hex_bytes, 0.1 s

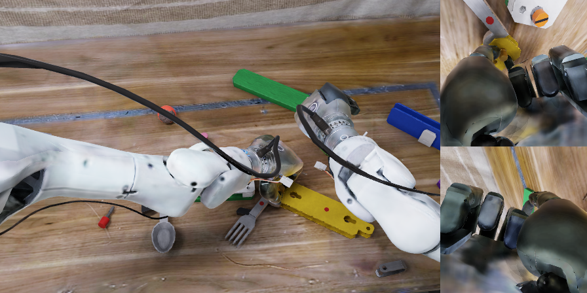R 195 731 556, 36 81 46, 41 30 -86, 0, tips -3 -155 236, -5 -159 236, 5 -144 145, 30 -140 147, 46 -147 132. L 126 854 488, 2 100 3, 48 -4 88, 10, tips -42 154 229, -42 174 228, -22 150 141, 1 149 140, 15 160 128. Camera 881, 0 82 57, 100 0 0

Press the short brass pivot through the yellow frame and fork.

800800800800800800FFF8008008008008008008008008008008008008008008008007FC7FC800800800C6E800800800800800800800800800800800800800800800
